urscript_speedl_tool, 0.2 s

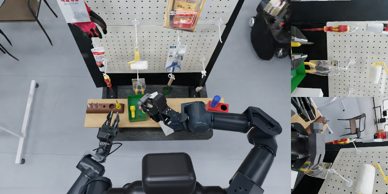R -20 915 418, -64 44 63, 71 2 71, 30. L -192 1046 413, 22 -2 98, 98 0 -22, 24. Camera 1322, -2 90 44, 100 2 0

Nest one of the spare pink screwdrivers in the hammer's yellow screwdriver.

speedl(in_tool([0.000, 0.000, 0.000, 0.00, 0.00, 0.00]), a=5) # right
rq_move(255) # right
speedl(in_tool([-0.058, -0.136, 0.001, 0.24, 0.02, -0.02]), a=5) # left
rq_move(200) # left
